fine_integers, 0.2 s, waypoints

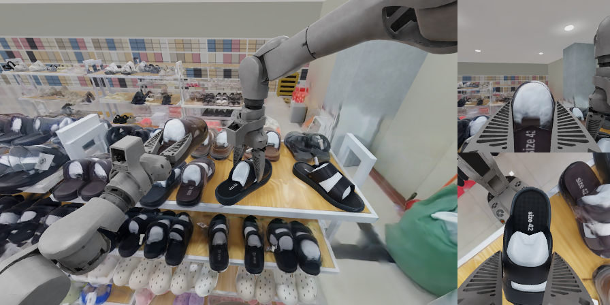R 415 -41 97, -2 2 -100, 69 73 0, 94. L 394 186 253, 96 -26 8, -26 -96 0, 79. Base. Camera -100 26 515, 84 0 -55, 0 -100 0
41516,-4058,9727,-11567,-28974,-147,9440,39387,18587,25256,19848,-2662,21597,7917,0,0,0

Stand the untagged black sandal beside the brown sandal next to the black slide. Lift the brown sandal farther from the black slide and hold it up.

41769,-3130,9606,-9831,-29638,-122,5456,39391,18610,25256,19860,-2671,21603,3886,-10,-14,-1
